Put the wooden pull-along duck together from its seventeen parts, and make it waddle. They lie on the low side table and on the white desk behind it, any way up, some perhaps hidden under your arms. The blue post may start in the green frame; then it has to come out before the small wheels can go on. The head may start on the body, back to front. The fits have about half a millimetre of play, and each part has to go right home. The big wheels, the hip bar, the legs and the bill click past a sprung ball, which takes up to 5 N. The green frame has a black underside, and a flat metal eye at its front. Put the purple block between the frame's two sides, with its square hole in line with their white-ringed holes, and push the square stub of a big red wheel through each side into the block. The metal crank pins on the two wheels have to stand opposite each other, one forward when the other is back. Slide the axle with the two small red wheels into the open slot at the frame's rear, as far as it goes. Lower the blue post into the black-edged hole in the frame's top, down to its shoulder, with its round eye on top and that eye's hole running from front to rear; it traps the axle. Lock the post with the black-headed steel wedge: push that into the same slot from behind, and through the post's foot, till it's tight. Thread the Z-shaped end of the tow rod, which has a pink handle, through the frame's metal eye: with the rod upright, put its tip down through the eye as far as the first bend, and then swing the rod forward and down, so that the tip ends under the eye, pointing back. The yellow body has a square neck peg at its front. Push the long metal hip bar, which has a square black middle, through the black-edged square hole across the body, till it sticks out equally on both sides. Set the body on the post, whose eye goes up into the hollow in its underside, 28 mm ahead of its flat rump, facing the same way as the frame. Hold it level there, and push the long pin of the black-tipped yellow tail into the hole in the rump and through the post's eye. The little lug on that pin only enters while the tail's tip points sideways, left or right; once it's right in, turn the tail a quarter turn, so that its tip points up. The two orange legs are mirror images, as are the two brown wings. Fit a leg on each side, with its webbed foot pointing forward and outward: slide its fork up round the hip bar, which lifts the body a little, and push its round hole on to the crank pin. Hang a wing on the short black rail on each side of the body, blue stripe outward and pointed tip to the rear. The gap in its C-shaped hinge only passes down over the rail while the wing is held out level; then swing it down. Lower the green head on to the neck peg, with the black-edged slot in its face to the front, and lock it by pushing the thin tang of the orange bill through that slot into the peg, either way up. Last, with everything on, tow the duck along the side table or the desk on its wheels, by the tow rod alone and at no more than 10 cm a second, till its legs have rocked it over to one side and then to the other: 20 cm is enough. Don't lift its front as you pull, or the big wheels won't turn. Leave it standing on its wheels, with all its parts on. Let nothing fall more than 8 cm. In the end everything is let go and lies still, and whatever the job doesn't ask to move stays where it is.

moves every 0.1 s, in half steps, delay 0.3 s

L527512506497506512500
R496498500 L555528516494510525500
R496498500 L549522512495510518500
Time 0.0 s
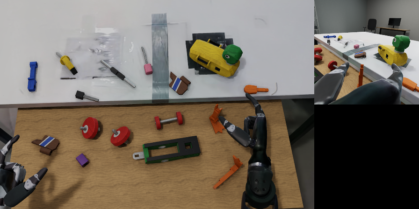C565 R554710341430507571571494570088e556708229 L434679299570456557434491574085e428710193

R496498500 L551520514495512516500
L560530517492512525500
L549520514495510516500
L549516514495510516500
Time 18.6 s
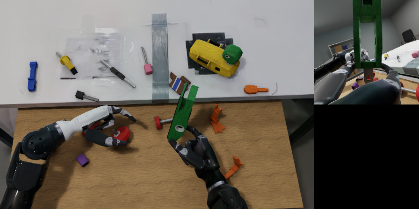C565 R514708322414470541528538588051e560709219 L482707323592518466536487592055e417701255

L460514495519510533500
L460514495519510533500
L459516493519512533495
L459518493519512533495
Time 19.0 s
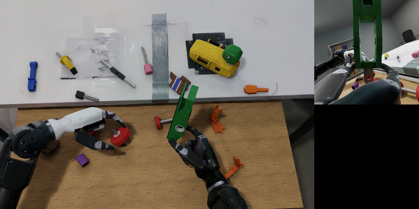C565 R514708322414470541528538588051e560709219 L474712322583542463547485587054e410698256

L459518491519512533500
L459518491519512533500e456470497
L461518491518510531500e456468497
L457518493521510533500
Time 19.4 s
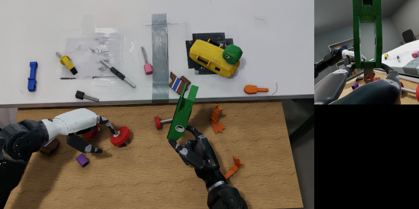C565 R514708322414470541528538588051e560709219 L466716320569563463556486581049e404694256

L459516493521512533500
L463516493520512531500
L467514492518510529500e466470497
L471514490514508523500e466468497
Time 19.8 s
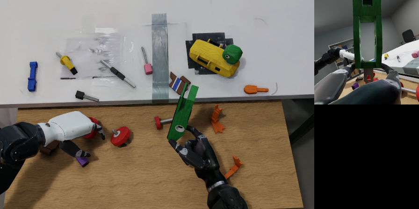C565 R514708322414470541528538588051e560709219 L459720318550581468565490575049e397689255

L471512492512508521500
L482504501507504512500
L488500501507502510500
L490504501507502510500e482478505
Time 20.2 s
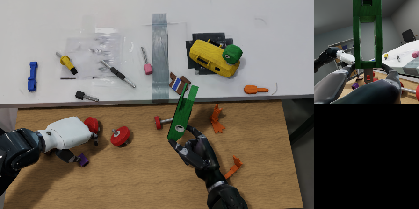C565 R514708322414470541528538588051e560709219 L453724316532591473572495569049e392685254

L490504499507504512500e480474506
L484504501507504513500
L484500505509504511500
L488500503509502507500
